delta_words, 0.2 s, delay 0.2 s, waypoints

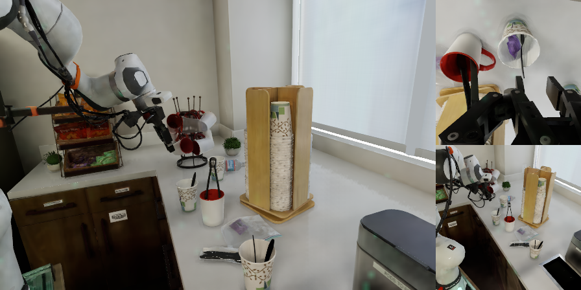R -195 260 903, 29 95 12, -43 2 90, 32. Camera 527, -2 28 96, 100 6 0

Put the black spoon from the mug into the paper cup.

done
